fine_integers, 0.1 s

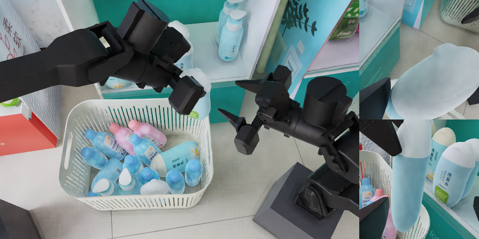R 200 -209 356, 64 72 -28, 77 -62 15, 70. L 236 -124 372, 15 -71 -69, -86 -43 26, 68. Camera -112 -63 887, 46 -5 -89, -11 -99 0
19973,-20884,35624,-19574,-10747,-15820,6965,23621,-12449,37156,21416,-11637,6826,6780

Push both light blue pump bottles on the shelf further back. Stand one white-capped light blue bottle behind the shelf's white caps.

18483,-20533,36538,-19053,-9757,-15124,6995,23541,-13275,38667,20459,-12323,6933,5741
